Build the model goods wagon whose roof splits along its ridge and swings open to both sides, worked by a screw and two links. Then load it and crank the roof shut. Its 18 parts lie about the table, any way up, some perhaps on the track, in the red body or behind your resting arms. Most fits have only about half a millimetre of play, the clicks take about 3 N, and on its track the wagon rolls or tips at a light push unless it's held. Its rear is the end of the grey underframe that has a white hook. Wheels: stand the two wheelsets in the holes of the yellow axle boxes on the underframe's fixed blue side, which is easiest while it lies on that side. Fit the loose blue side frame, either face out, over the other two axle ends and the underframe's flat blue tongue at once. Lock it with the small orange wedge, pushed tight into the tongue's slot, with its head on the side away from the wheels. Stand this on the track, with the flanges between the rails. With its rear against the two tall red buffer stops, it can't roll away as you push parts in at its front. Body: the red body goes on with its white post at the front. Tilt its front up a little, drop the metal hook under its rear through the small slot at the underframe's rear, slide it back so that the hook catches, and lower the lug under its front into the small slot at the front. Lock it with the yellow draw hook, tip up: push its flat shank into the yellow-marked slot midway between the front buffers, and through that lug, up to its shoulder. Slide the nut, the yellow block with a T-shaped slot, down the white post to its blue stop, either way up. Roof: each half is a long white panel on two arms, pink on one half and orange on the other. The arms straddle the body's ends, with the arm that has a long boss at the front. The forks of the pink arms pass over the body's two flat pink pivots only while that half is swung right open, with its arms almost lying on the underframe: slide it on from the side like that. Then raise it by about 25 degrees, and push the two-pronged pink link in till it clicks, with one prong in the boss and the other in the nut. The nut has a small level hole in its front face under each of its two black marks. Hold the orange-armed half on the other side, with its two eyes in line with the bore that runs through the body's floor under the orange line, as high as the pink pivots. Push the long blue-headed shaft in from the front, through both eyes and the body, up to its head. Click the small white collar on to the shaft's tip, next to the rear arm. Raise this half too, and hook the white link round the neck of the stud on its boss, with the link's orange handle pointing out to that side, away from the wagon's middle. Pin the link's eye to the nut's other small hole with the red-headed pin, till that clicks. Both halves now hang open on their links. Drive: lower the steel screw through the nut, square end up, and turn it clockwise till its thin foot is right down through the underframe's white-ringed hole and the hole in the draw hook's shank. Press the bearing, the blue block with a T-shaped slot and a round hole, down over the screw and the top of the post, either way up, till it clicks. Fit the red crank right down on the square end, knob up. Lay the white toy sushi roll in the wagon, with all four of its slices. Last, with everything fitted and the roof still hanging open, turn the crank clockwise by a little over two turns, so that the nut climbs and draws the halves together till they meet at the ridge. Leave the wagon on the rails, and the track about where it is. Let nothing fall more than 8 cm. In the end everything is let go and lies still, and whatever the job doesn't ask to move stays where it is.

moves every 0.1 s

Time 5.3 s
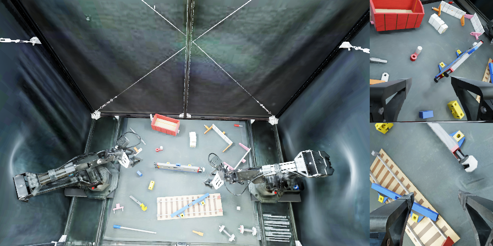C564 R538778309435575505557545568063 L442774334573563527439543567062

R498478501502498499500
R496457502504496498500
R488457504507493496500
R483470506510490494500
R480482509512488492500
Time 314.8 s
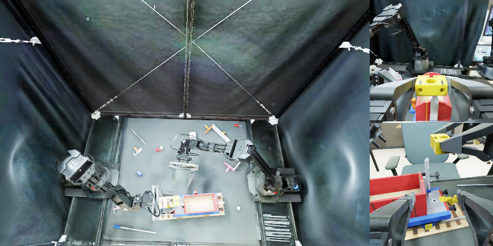C564 R500765298492512401400502508059 L496756276600498505495506600045

R500494499 L504502491502499497490
R499494499 L501502491
R499494499 L498503491
R500495499 L497502491
R499494499 L497502491
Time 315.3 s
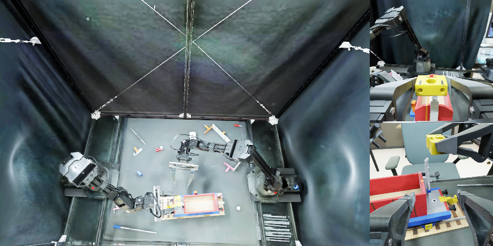C564 R500765298492512401400502508059 L497756276600496507493506600045

R499494499 L497502492
R500494499 L497502491
R500495499 L498501491
R499494499 L497502491
R500494499 L497502491
R499494499 L497502491
R499494499 L497502491
R500494499 L497503492
R499494499 L497502492
R500494499 L497502492
R500495499 L496502491
R500494499 L497502491
R499494499 L497501492
R500494499 L497502491
R500494499 L497502492
R499494499 L497502491
R499494499 L500505490503502501490
R500495499 L503507489504503501490
R499494499 L503507489504503501490
R500494499 L503507493503502501490
R499494499 L503506496503501500490
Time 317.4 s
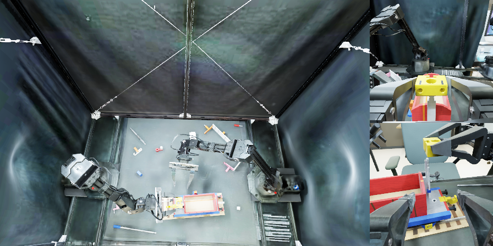C564 R500765298492512401400502508059 L499758274600496506494504600045

R500494499 L502505497503501500490
R500494499 L501506497
R499494499 L500507496
R499494499 L499504496
R500494499 L499503496
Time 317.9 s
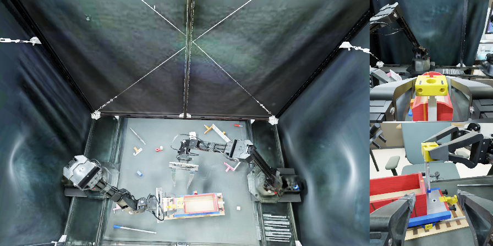C564 R500765298492512401400502508059 L500760275600496506494502600045

R500494499 L498501497
R500494499 L497502496
R500494499 L497502497
R499494499 L497502497
R500494499 L497502497
R499494499 L497503496
R499494499 L497502497
R499494499 L497502497
R499494499 L497502496
R499494499 L497502496
R500495499 L497502496
R500494499 L497502496
R499495499 L497502497
R500496499 L497502496
R500495499 L497502496
R500495499 L497502497
R500496499 L497502496
R500497499 L497502496
R500497499 L497502496
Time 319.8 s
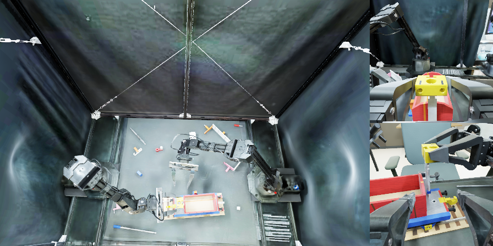C564 R500765298492512401400501508059 L500760275600496506494502600045

R500498499 L497502496
L497502496
L497502496
L497502496
L497502496
L495503497500501501490
L494503498501501502490
L494503497
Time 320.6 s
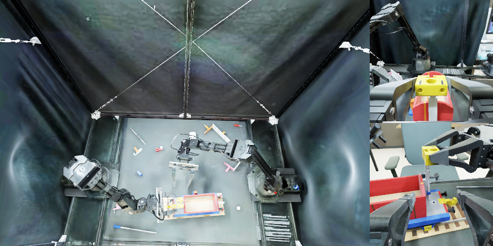C564 R500764298492512401400500508059 L500760275600497507493502600045

L495502497
L495505496
L495509496
L496509496
L496512496502502502490
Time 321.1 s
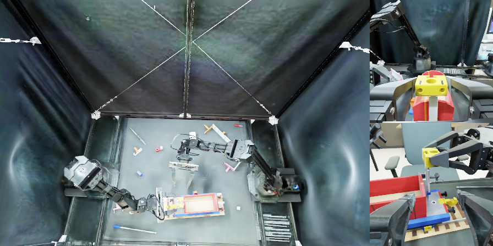C564 R500764297492512401400500508059 L500761275600497507493502600045

L495511496502502502490
L495512495502502502490
L495515496502502502490
L495515496502502502490
L495514496502502503490
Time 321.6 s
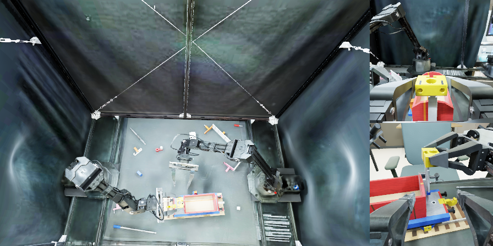C564 R500764297492512401400500508059 L500761275600494507493503600045

L495512496502502503490
L496509497501502503490
L496509497501502503490
L496509496501501503490
L495509496502501503490
L496509497501501503490
L496509497501501503490
L496509497501501503490
L495510497501502503490
L495509497501502503490
L496509497502501503490
L495509496502501503490
L495509496501502503490
L495510496501502503490
L496508497
L495509496502501503490
L495509496502501503490
L495509496501501502490
L495505497501502503490
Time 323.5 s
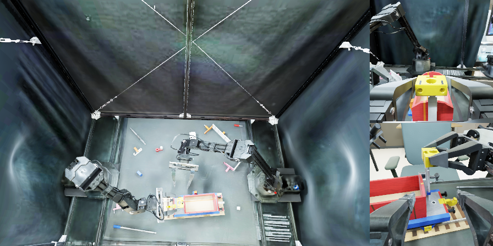C564 R500764297492512401400500508059 L500761275600495507493503600045

L494503497502501503490
L494499496502501503490
L495496493
L496496493
L496496492
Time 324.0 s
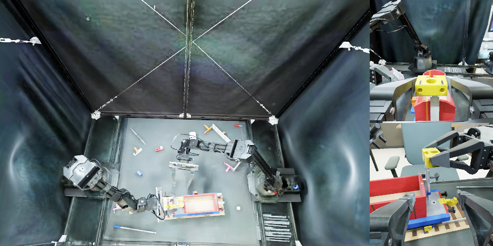C564 R500764297492512401400500508059 L500761276600498508492502600045

L496499492
L496501493
L496502493
L496502493
L495503493
L495503493
L496503493
L495503493
L495503493
L496504493
L496504493
L495503493
L496504493
L496504493
L495503493
L496503493
L496504493
L496504493
L496504493
L496504493
L496504493
L495503493
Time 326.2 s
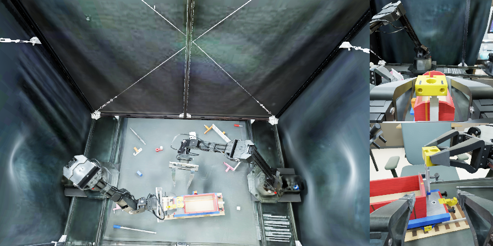C564 R500764297492512401400500508059 L500760275600497508492502600045

L496504494
L497504496
L497503498
L497503497
L497503497
L497503498
L497503498
L497503498
L498503498
L497503498
L497504498
L497503498
L497503498
L497503498
L498502498
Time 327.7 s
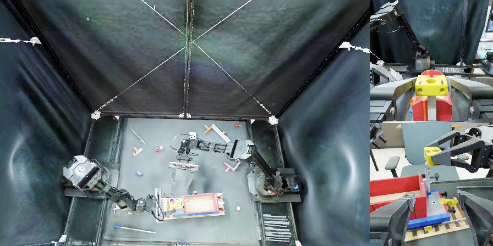C564 R500764297492512401400500508059 L499761274600498506494501600045

L499502498
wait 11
L502499501
L503498501
L503498501
L503498501
L502498501
L502498502
L502498501
L503497502
L502498501
L502498501
L502498501
L502498502
L502498501
L502497501
L502498501
L502497500
L502497502
L502498501
L502497502
L502497502
L502497501
L502497501
L502498501
L502497502
L502497501
L502498501
L502497501
L502497501
L502497501
L502497501
L502498501
L501498501
L501498501
L501498501
L501498501
L501498502
L501498501
L501498501
L501498500
L501498502
L501498501
L501498501
L501498501
L501498501
L501498501
L501498500
L501497501
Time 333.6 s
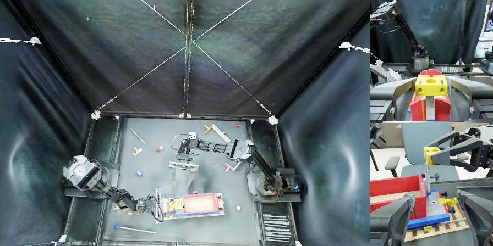C564 R500764297492512401400500508059 L499761274600498505495501600045

L501498501
L501498501
L501498502
L500498501
L500499501
L501498501
L500499502
L500499502
L500498502
L501498502
L501498502
hold
L501499502
L500498501
L501498501
L500499502
hold
L500498501
L500499502
L501502502
L501505502
L502505503
L501503503
L501503502
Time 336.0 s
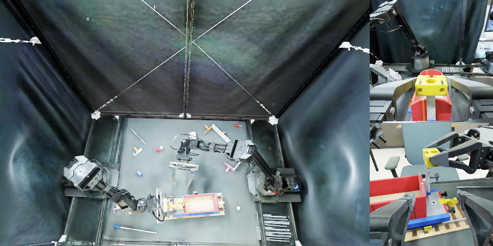C564 R500764297492512401400500508059 L500761274600498505495501600045

L501503501
L502503501
L503502501
L503503501
L502503501
L502504499
L502505499
L500507499
L498509500
L498511500500501502490
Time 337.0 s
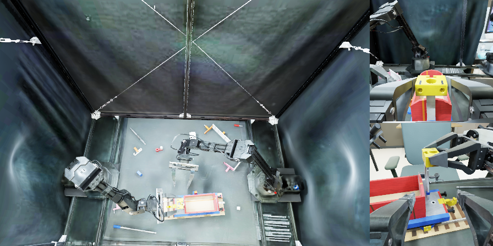C564 R500764297492512401400500508059 L500761274600496506494501600045

L497511499
L497513500501501503490
L497512500
L497511500
L498509500
L499506501500500502490
L499506501
L499507501
L499507501
L499507501
L499507501
L499507501
L499506501
L499506501
L499506501
L498506500
L499506501
L498506500
L498506500
L499506501
L499509502
L499512504502500503490
